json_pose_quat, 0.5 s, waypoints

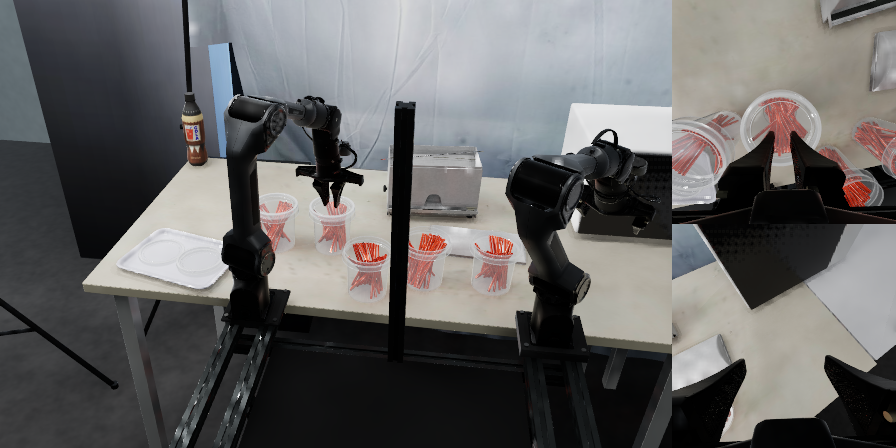R 200 -428 193, 50 -30 -81, -52 -85 0, 100. L 289 178 134, 9 -5 -99, -22 -98 3, 20. Camera -966 -34 836, 85 14 -52, 16 -99 0
{"right": {"position": [0.200, -0.428, 0.193], "rotation": [0.083, 0.917, -0.258, 0.293], "gripper": 0.100}, "left": {"position": [0.289, 0.178, 0.134], "rotation": [0.019, 0.993, -0.110, 0.047], "gripper": 0.020}}

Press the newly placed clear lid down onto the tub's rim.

{"right": {"position": [0.200, -0.428, 0.192], "rotation": [0.082, 0.917, -0.258, 0.294]}, "left": {"position": [0.290, 0.179, 0.124], "rotation": [0.013, 0.993, -0.111, 0.049]}}
